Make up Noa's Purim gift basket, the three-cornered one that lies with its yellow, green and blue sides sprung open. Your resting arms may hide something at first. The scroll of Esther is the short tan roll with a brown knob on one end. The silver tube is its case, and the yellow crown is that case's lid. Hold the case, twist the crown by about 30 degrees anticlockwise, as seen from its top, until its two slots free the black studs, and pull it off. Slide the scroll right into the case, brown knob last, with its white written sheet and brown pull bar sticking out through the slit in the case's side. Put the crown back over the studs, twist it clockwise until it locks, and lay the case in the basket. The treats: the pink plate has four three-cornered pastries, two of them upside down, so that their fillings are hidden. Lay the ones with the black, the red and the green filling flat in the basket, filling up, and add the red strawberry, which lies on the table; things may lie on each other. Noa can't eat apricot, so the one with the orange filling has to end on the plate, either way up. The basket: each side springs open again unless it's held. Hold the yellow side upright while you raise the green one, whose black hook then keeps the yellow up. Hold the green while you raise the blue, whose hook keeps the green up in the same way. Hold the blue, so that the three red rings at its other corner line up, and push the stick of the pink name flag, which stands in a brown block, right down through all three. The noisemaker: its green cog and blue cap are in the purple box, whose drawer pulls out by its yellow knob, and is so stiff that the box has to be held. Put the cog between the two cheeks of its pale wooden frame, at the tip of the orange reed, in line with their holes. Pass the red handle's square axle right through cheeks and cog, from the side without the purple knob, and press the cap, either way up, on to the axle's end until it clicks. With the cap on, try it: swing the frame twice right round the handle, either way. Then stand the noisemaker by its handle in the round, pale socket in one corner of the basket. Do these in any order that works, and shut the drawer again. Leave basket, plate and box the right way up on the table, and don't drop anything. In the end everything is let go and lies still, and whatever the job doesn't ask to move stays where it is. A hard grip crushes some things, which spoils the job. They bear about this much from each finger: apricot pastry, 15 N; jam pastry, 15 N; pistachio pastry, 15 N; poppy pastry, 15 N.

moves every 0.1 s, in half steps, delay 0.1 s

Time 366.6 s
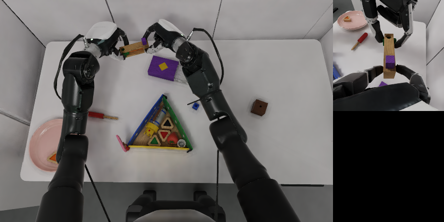C572 R478676363424562482475499597021e538656281 L460674358530595502523490597030e429667273

L505502495
L503504496
L502504498
L502504498
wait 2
